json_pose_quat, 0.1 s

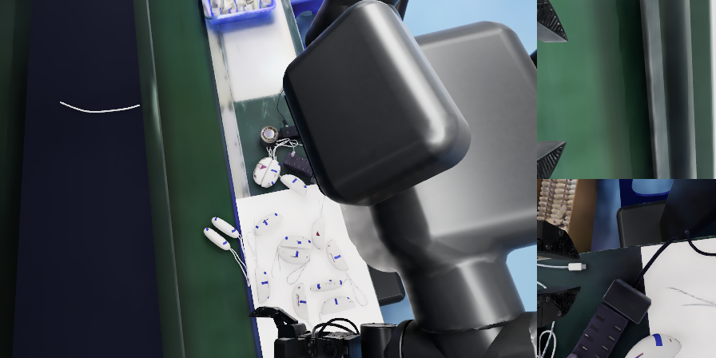R -90 -273 73, 0 0 -100, 99 -11 0, 30. L 269 218 126, 80 -15 -58, -18 -98 1, 103. Camera 194 122 1040, -7 -32 -94, -98 20 0
{"right": {"position": [-0.090, -0.273, 0.073], "rotation": [0.000, -0.746, -0.666, -0.001], "gripper": 0.030}, "left": {"position": [0.269, 0.218, 0.126], "rotation": [0.044, 0.884, -0.077, 0.459], "gripper": 0.103}}

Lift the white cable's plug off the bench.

{"right": {"position": [-0.095, -0.272, 0.069], "rotation": [0.001, -0.747, -0.665, 0.002]}}
